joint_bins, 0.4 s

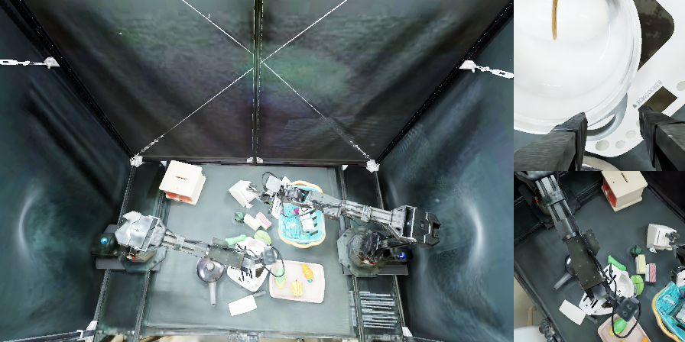R joints -20 -12 23 2 24 -2, 147 -23 263, 25 76 -59, -95 32 1, 0. L joints -12 17 -4 6 67 -29, -76 16 125, 7 -15 -99, -97 -24 -3, 26. Camera -223 -1 1229, 45 -1 -89, 2 -100 2

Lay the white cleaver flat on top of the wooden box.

128 128 128 128 128 128 2 112 156 91 131 143 108 106
